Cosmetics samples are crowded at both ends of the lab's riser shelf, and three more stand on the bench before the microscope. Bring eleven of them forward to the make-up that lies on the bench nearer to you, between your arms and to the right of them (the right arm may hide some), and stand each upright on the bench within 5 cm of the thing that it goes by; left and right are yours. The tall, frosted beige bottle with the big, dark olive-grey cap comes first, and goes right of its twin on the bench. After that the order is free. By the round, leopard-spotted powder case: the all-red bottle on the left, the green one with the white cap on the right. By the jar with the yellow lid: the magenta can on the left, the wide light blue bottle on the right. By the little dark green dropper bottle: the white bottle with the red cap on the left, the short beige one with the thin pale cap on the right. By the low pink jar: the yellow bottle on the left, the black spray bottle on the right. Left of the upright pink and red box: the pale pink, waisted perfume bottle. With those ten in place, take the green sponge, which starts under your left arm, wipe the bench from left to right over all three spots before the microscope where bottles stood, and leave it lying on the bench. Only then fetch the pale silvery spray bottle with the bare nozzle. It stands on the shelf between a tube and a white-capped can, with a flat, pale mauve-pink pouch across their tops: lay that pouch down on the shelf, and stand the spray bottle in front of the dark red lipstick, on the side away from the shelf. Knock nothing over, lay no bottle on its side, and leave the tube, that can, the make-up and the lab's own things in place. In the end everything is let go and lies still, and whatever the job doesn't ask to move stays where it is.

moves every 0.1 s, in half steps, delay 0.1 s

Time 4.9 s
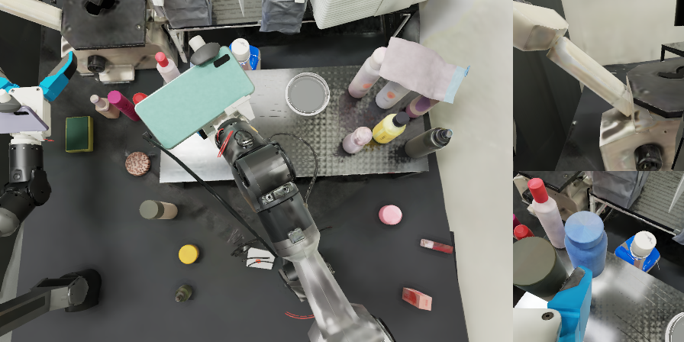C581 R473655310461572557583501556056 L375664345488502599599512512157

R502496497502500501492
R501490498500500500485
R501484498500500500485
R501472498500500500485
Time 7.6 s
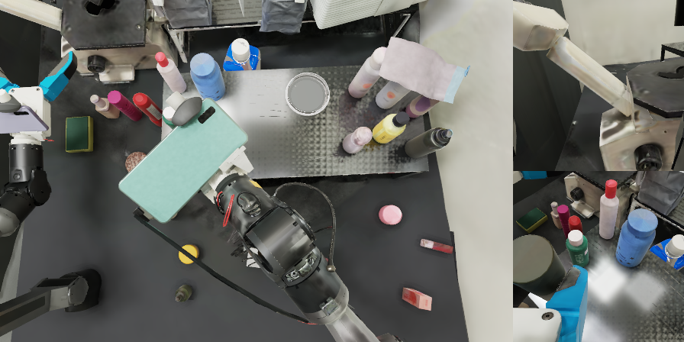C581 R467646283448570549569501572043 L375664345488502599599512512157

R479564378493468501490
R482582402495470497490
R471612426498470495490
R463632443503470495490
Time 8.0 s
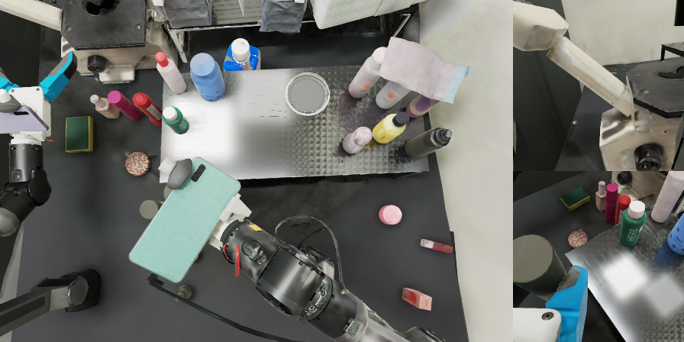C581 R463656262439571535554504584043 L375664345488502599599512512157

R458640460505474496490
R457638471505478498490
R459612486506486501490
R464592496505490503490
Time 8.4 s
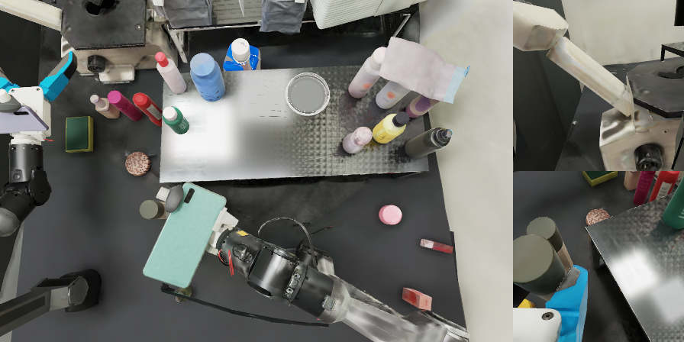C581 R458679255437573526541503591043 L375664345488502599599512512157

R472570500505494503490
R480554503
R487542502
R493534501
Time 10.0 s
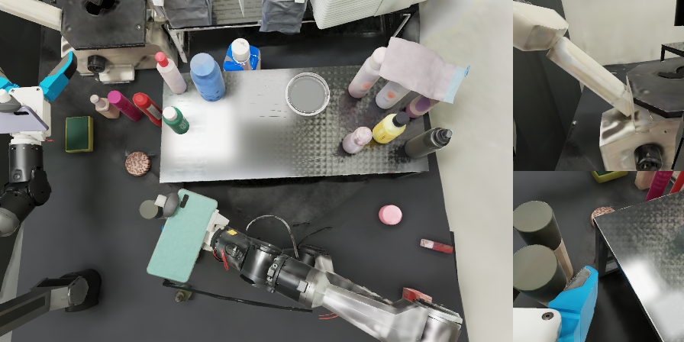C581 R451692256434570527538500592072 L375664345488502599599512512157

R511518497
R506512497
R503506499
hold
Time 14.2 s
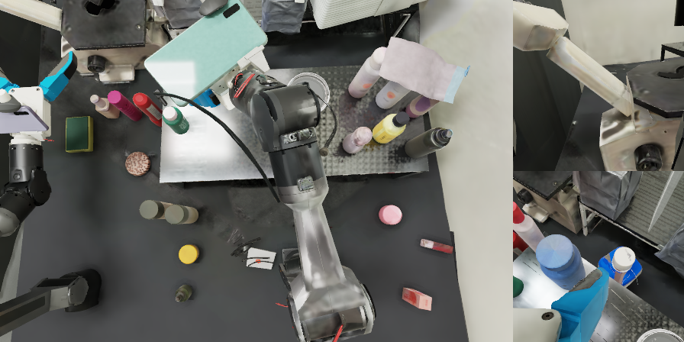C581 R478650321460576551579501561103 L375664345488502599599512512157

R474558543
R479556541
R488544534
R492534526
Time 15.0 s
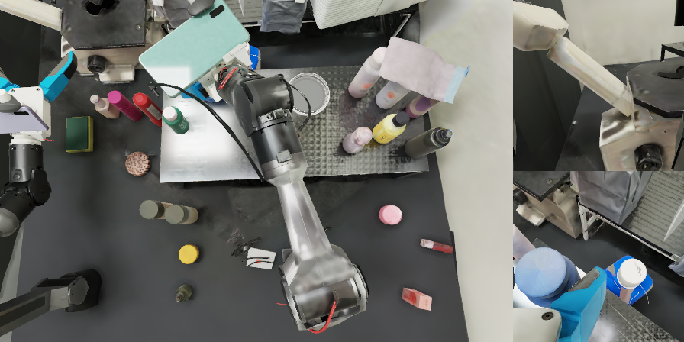C581 R471660328459576550579502561094 L375664345488502599599512512157

R505506507501502498485
R503508506501502498490
R504506505501502498495
R503506504
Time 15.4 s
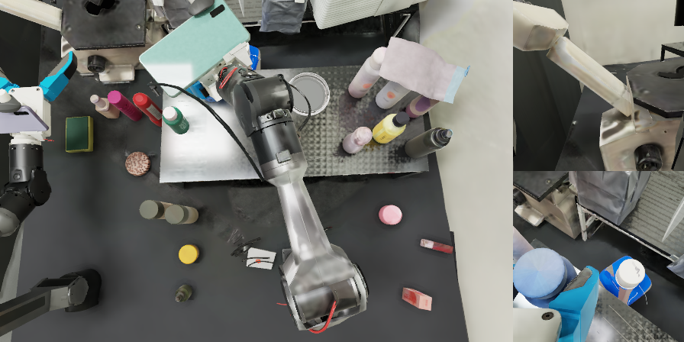C581 R472660328460576551579501561075 L375664345488502599599512512157

R502506501
hold
hold
R500502500500500500492
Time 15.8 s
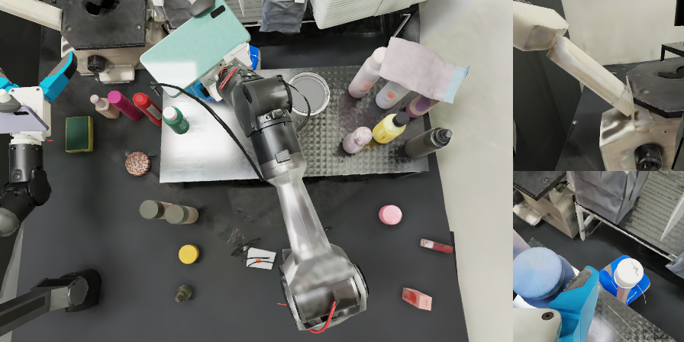C581 R472661329460576551579501561075 L375664345488502599599512512157

R500500500500500500492
R500500500500500500485
R500500500500500500485
R500500500500500500485
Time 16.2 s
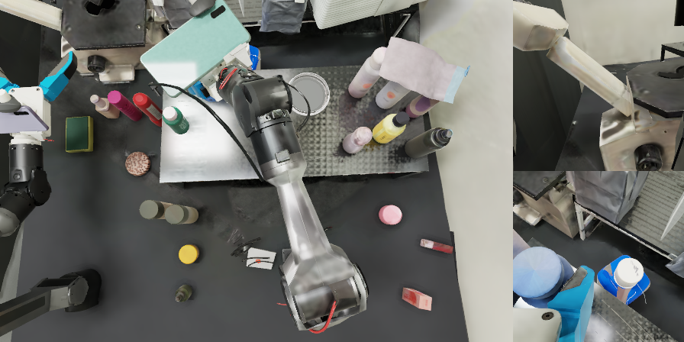C581 R472661329460576551579501561059 L375664345488502599599512512157

R500500500500500500485
R500500500500500500485
R500500500500500500485
R500500500500500500492
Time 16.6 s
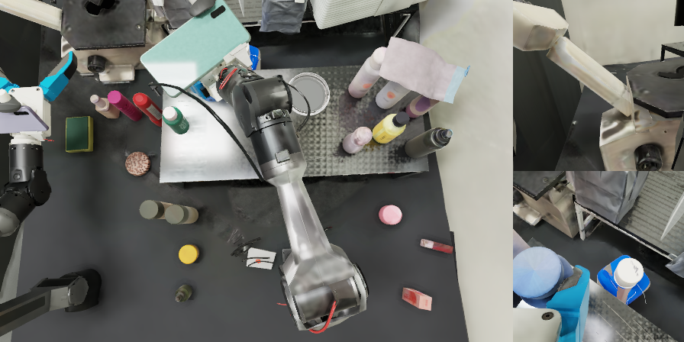C581 R472661329460576551579501561048 L375664345488502599599512512157

R500500500500500500492
R501492498500500500492
R501486498
R501472498
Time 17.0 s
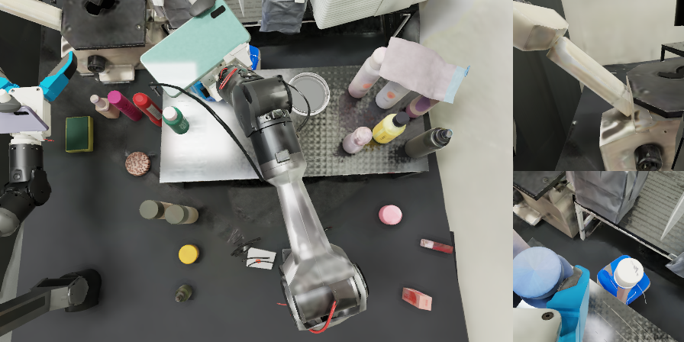C581 R472661329460576551580501561048 L375664345488502599599512512157

R499460497
R499462497
R497464501
R498470503
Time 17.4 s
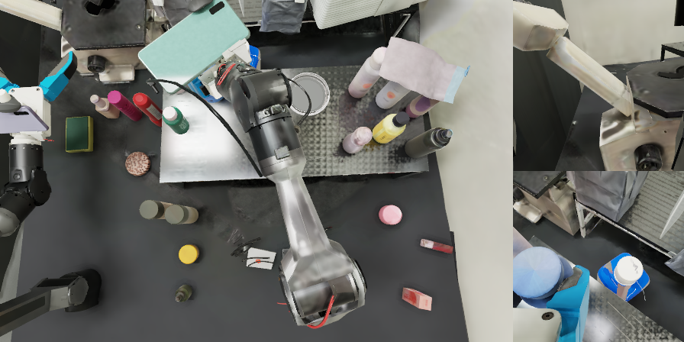C581 R473660328461578549580501561048 L375664345488502599599512512157

R498474503
R496474503
R495474504
R495478504
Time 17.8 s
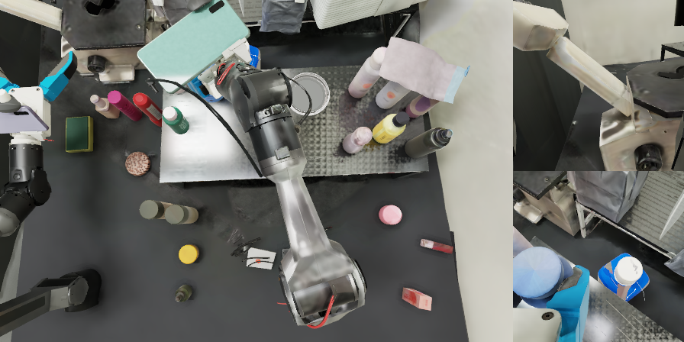C581 R473659328461578549579501561048 L375664345488502599599512512157

R498484503
R500490500
R500492500
R498494499
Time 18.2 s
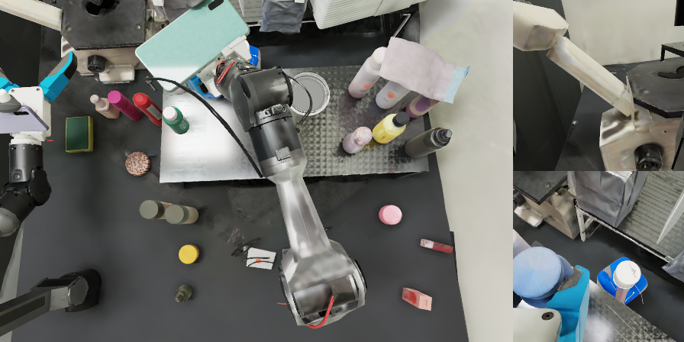C581 R472657329461577550579501561048 L375664345488502599599512512157

R498494499
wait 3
R502494476500498500490
R505490455
R511488412499494497490
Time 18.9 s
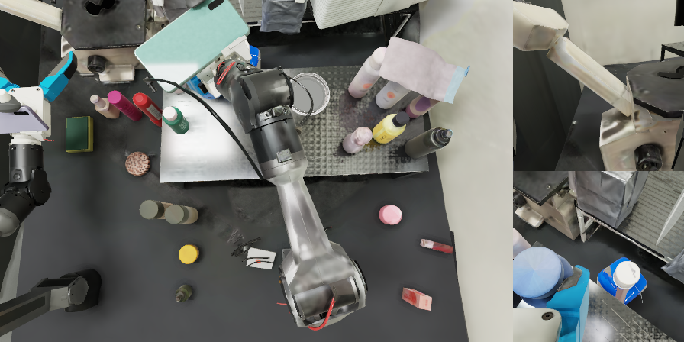C581 R472655327460576551579500561048 L375664345488502599599512512157

R514492377497492496490
R513502351498488495490
R512508339497486496490
R505516335499480497490
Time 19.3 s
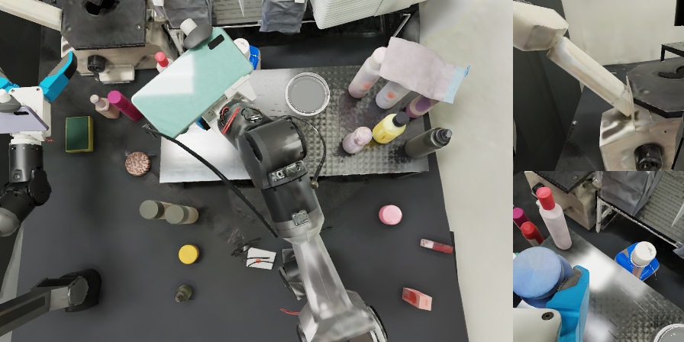C581 R473651308458575550576499565048 L375664345488502599599512512157

R500522337500476500490
R496534337500470500490
R494544340500466500490
R496560353498464499490
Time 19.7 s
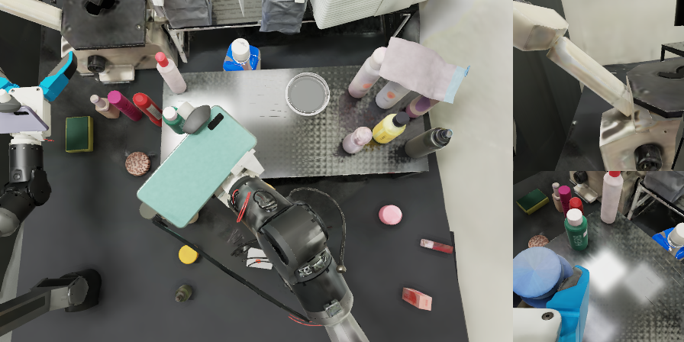C581 R473652280449574545565498576048 L375664345488502599599512512157

R498572366497464496490
R498592373495458493490
R495604374493454492490
R493618381495452493490
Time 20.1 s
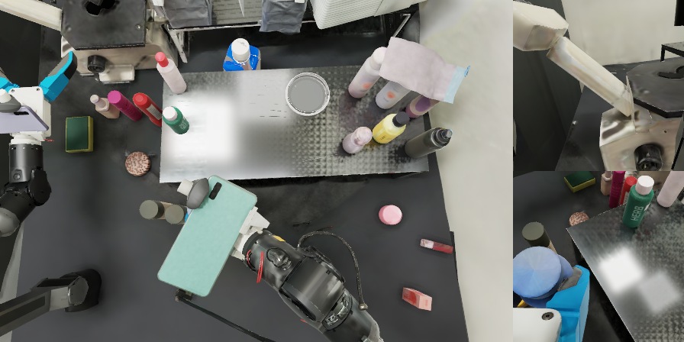C581 R472662257441574532546499589048 L375664345488502599599512512157

R487624380495448493490
R482622393495452497490
R481618407496456500490
R482602435499468502490
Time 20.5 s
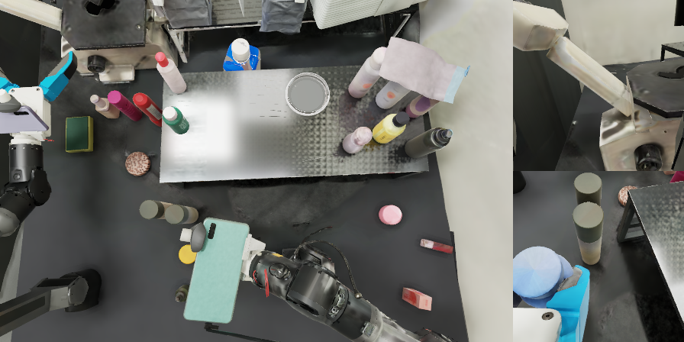C581 R472682237438578512520500598048 L375664345488502599599512512157

R483588456501478503490
R486566476501488503490
R489552487501494503490
R492540498
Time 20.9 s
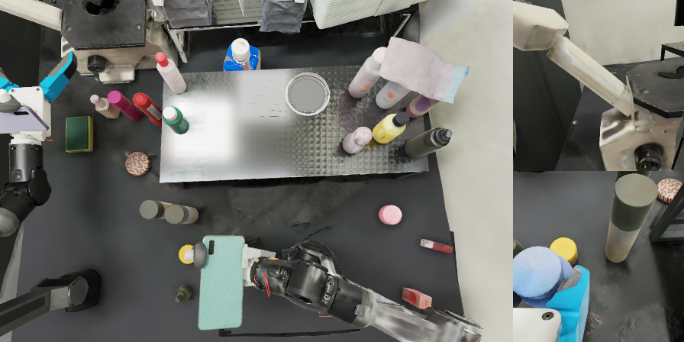C581 R470695229436577503506501600048 L375664345488502599599512512157

R496536503
R497528505
R499522506
R499514506503500499540
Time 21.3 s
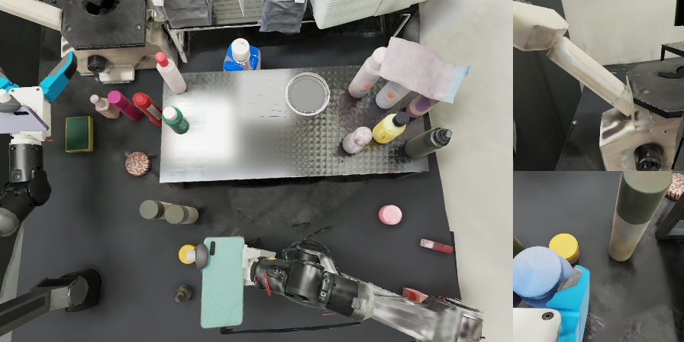C581 R470699228435576502505501600048 L375664345488502599599512512157

R499508506501500498540
R502510505501500498533
R506514501500500496514
R507514499
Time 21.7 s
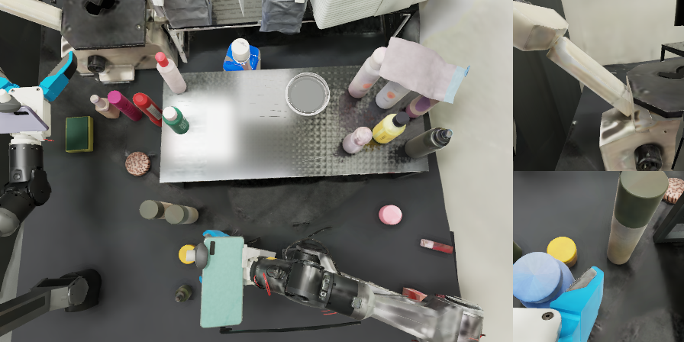C581 R469698229434575503505500600090 L375664345488502599599512512157

R507516499
R507516499
R505514498
R506514497
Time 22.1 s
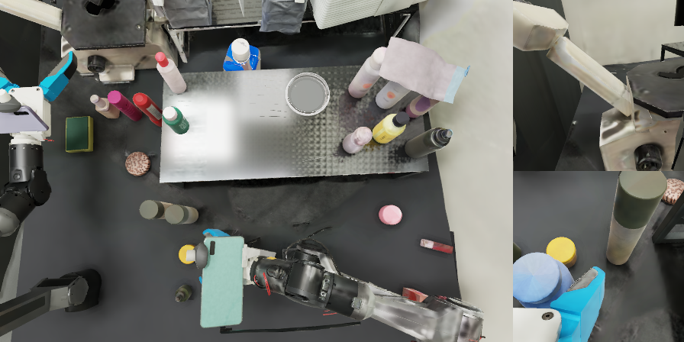C581 R469698229434575504505500600092 L375664345488502599599512512157

R506512497
R504510497
R503506499
hold
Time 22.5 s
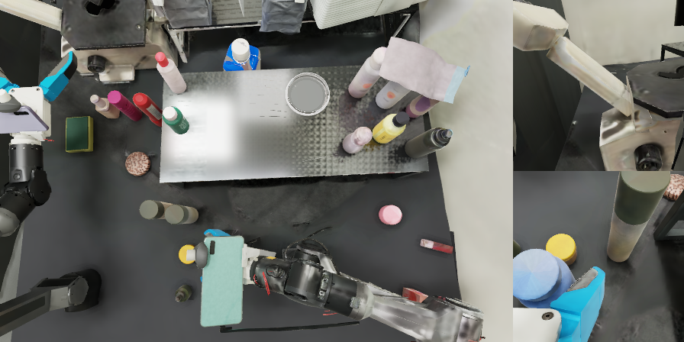C581 R469700229435576503505500600092 L375664345488502599599512512157

hold
hold
R506480497
R516462493498500499500
R522430494497504501500
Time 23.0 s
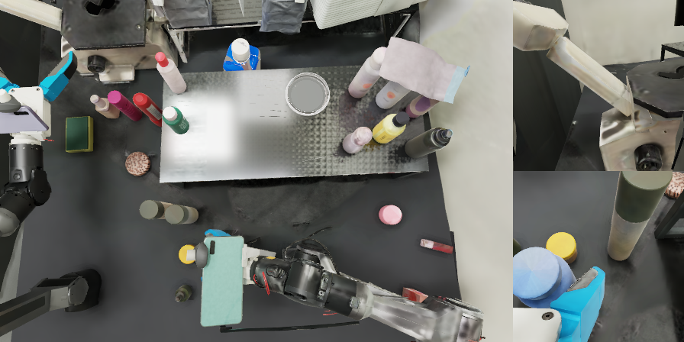C581 R470700229436577503505501600092 L375664345488502599599512512157

R526402499498508503500
R521388519499518506500
R517384535499524506500
R505384569502536505500
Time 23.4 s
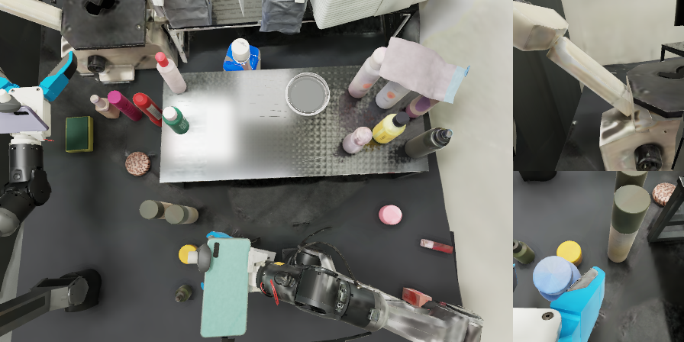C581 R473685229435575504510503599092 L375664345488502599599512512157

R496384597504544505500
R490396628504550500500
R488404643505552498500
R490414653505550496493
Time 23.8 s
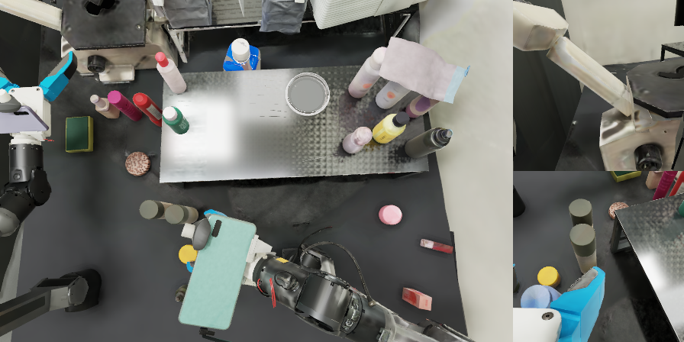C581 R471667244436574521534503594092 L375664345488502599599512512157

R491420655503548495493
R491426658504544497490
R491428658503542499493
R490432660505538503495
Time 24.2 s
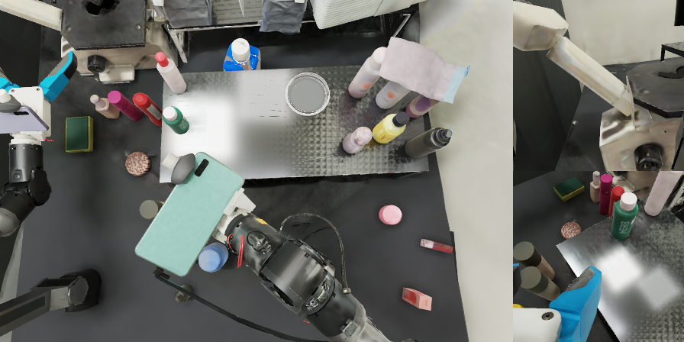C581 R467654269445575538557501582081 L375664345488502599599512512157

R489430662509536505500
R487438665508532507500
R485434669511530509500
R483448656511524509500
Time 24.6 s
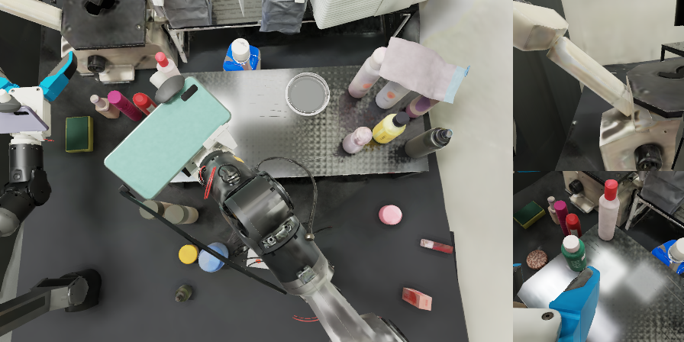C581 R464647295453574548572501570078 L375664345488502599599512512157

R480464638508520507500
R483484608505514503500
R485496583502510501500
R495494550
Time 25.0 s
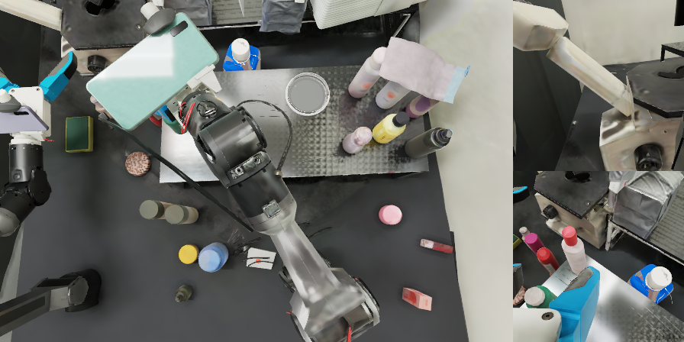C581 R460645315456573553578501562078 L375664345488502599599512512157

R501486526
R507480513505502503500
R507478508505502503500
R507478508506502501500
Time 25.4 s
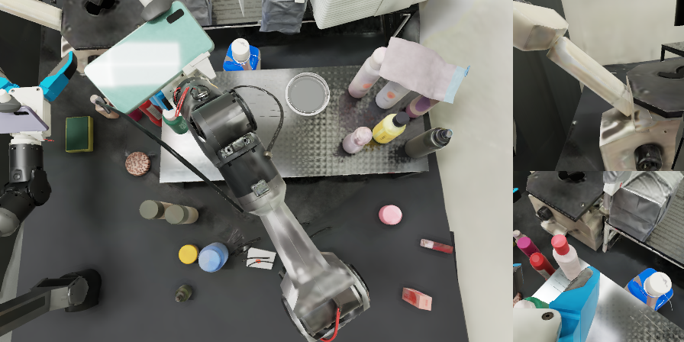C581 R459647319458573553579502561078 L375664345488502599599512512157

R505478507506502501500
R503480506
R503484504
R503488502
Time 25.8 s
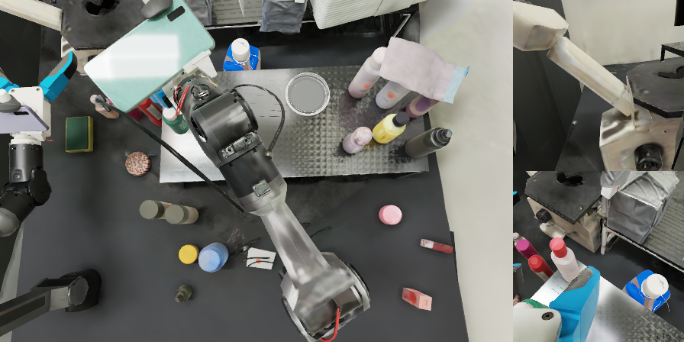C581 R459646320458573554579501561078 L375664345488502599599512512157

R502492501
R503494499
R502496501
hold
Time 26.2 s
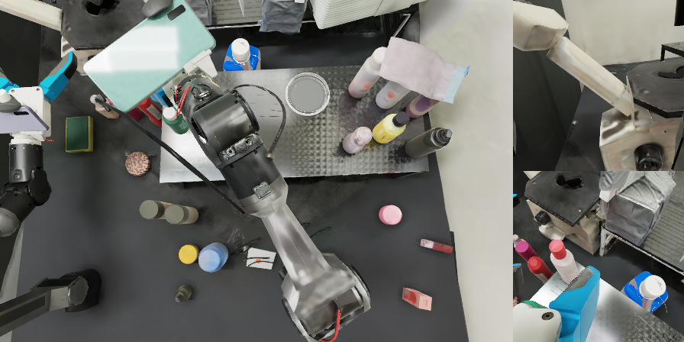C581 R460644320458572555580500561078 L375664345488502599599512512157

hold
hold
R492512509
R485522522
R477538533
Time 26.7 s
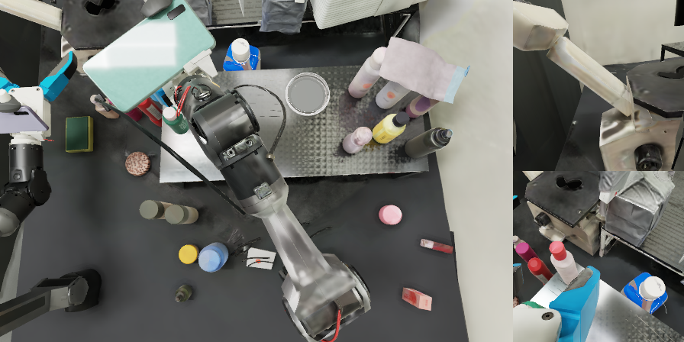C581 R459644321457571556580500561078 L375664345488502599599512512157

R470558541
R469568538
R470570533495498497500
R476558523495498497500
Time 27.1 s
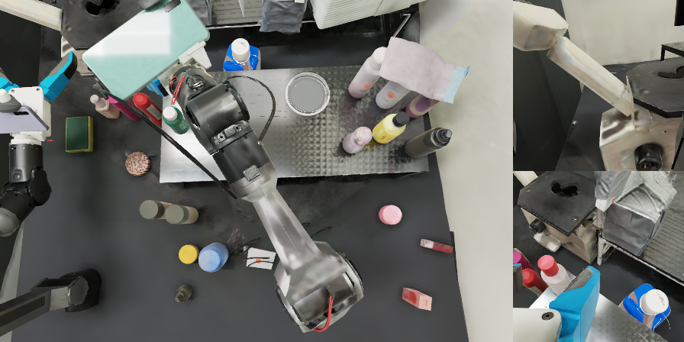C581 R456649328457570557580500560078 L375664345488502599599512512157

R480546514
R486534504497498498492
R490528497497498498492
R494526494495498497485
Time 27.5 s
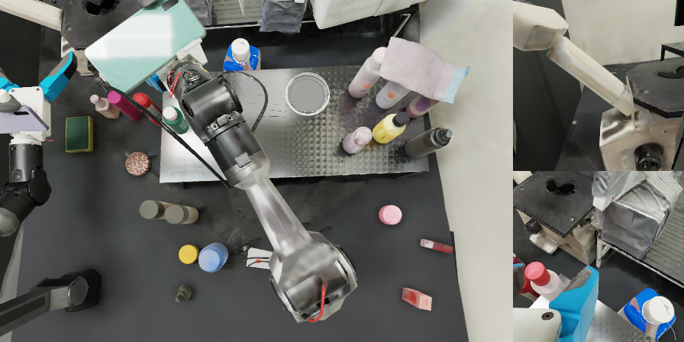C581 R454652331457570557580500559073 L375664345488502599599512512157

R494524494495498497485
R494524494495498497485
R494522494495498497489
R494520494495498497494
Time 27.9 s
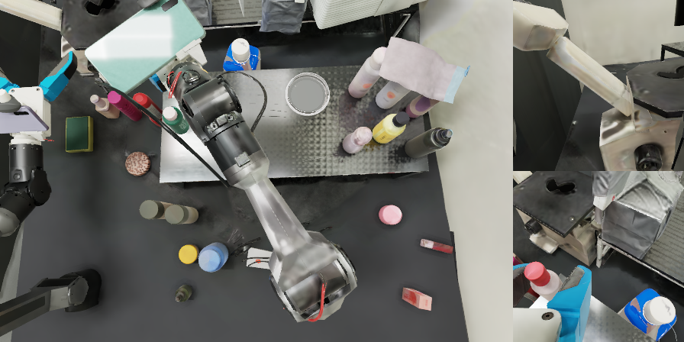C581 R454653331457570557580500560052 L375664345488502599599512512157

R497516494
R500510496
R500504496
R502504497
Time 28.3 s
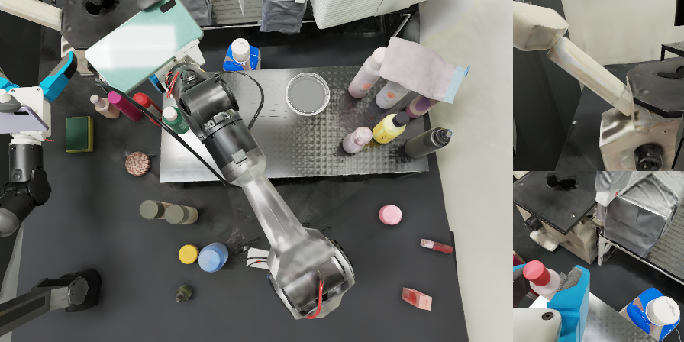C581 R453655331458571556580500560048 L375664345488502599599512512157

R502502497500500500492
R502498497500500500492
R501490498500500500485
R501482498502500501485
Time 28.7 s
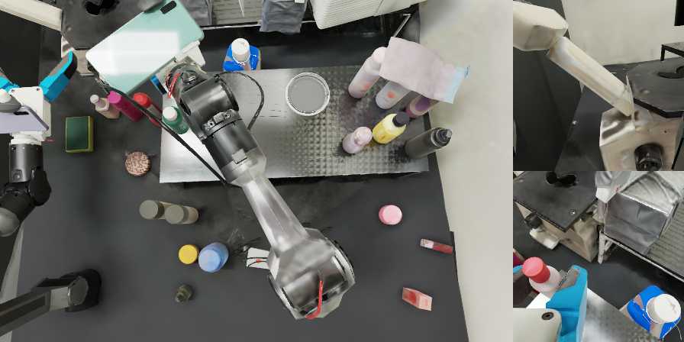C581 R454656330458572555580501560038 L375664345488502599599512512157

R500468500502500501485
R499456502502500501485
R498458503503500504492
R499466506505500503492
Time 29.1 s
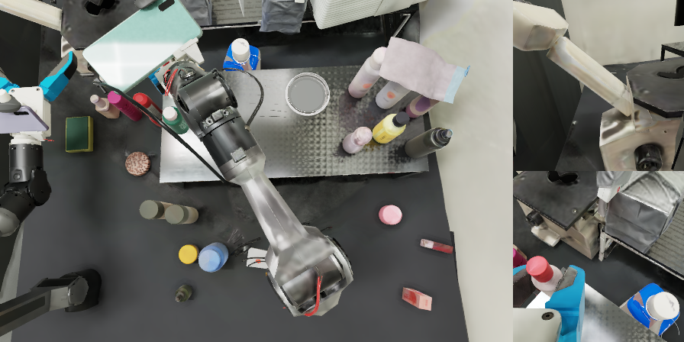C581 R454654329459573554580501561034 L375664345488502599599512512157

R497478505505500503492
R497482505
R497480505
R497480505
R497482505
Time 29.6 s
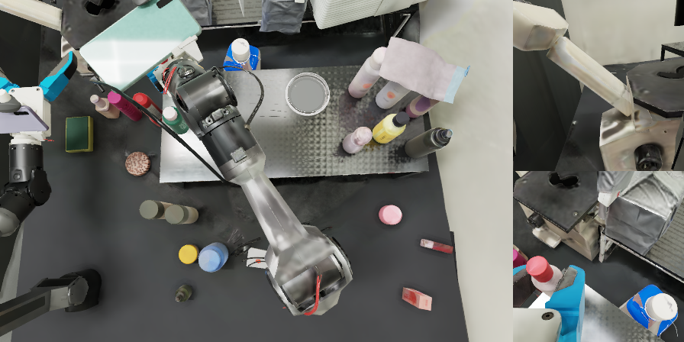C581 R454653329458573554580501561034 L375664345488502599599512512157

R498484503
R498488503
R498488503
R499490502
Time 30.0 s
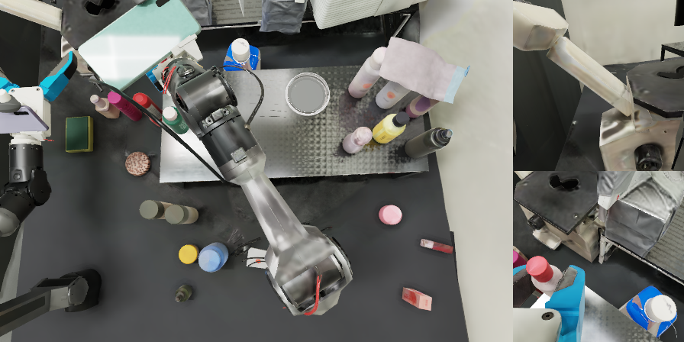C581 R453652329458573554579501561034 L375664345488502599599512512157

R499494502
R499496502
R500496500
hold
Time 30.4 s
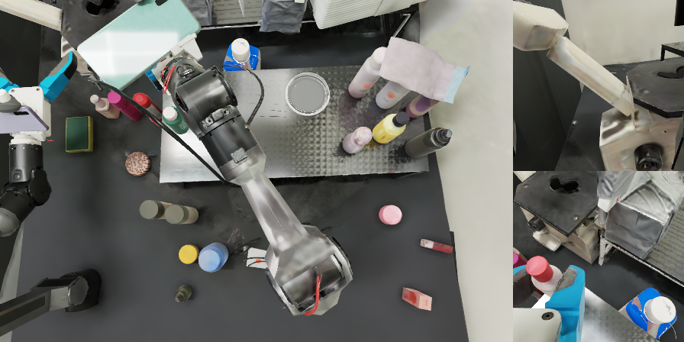C581 R453651330458572555580500561034 L375664345488502599599512512157

hold
hold
hold
hold
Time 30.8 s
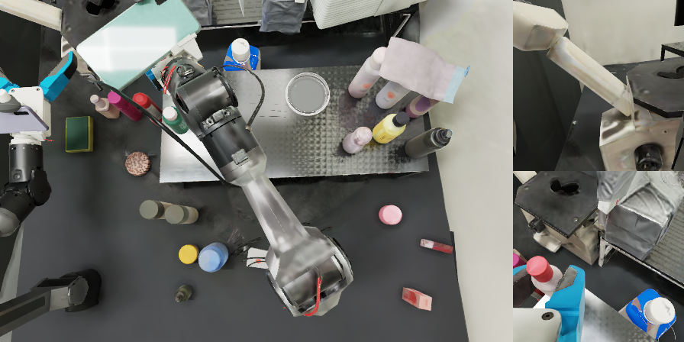C581 R453650330457572555580500561034 L375664345488502599599512512157

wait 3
R483498481500496500490
R466494463501490503490
R439490424504480505490
R418490397505472507490
R411500369504466505490
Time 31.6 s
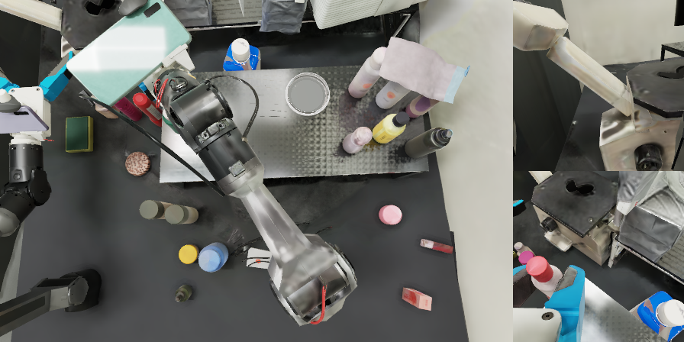C581 R447649322453570553575500566034 L375664345488502599599512512157

R410512358503462504490
R420524349499462502490
R429534345500462500490
R438538341498462499490
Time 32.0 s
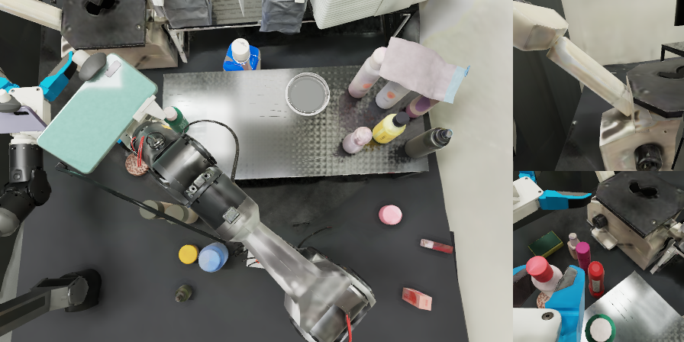C581 R433651298441569542559501581034 L375664345488502599599512512157

R443540340499460502490
R457544340499460502490
R466546341499460502490
R479550337500460500490
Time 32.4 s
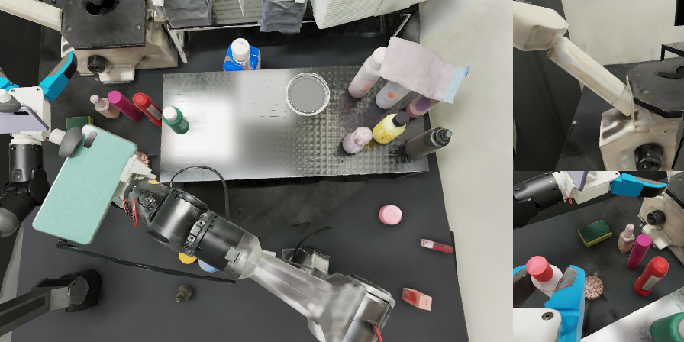C581 R425658272433569527539502592034 L375664345488502599599512512157

R489550336500458500490
R507556336501458498490
R520560342502456497490
R533564344504456497490
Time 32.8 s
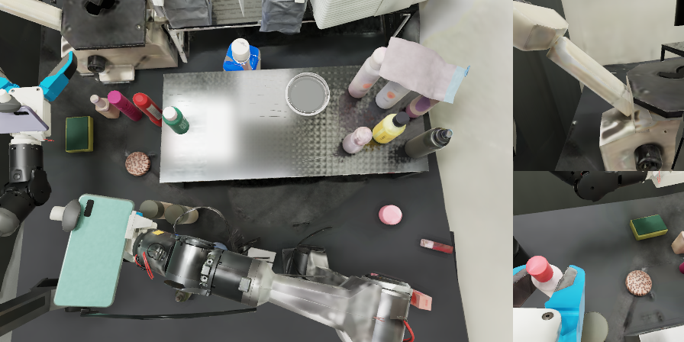C581 R424667244428569509516503599034 L375664345488502599599512512157

R540568348504454497490
R545574355503456499490
R544578364503458499490
R537576394501468498490
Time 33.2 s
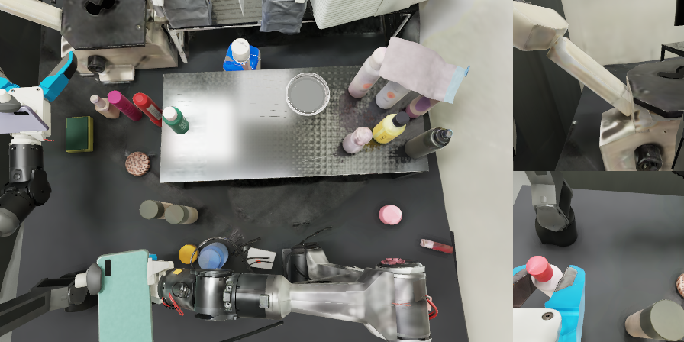C581 R431679219429570492490501599034 L375664345488502599599512512157

R528572422501476498490
R517558454501486498490
R509550471501492498490
R504540484
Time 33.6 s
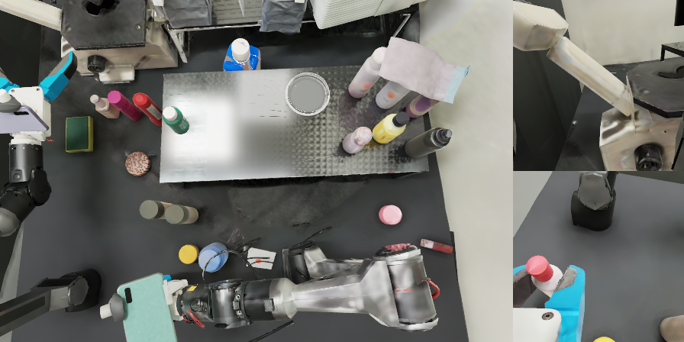C581 R436689206432571483476501597034 L375664345488502599599512512157

R503538490502498497490
R504532497
R503528499
R502518501502498497532
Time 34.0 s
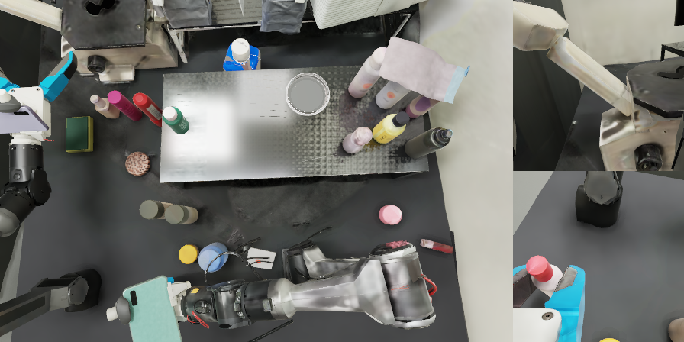C581 R437693205431571482475501597034 L375664345488502599599512512157

R500514500500498496532
R502512501503498495522
R504514500501500494500
R503516502501502494500
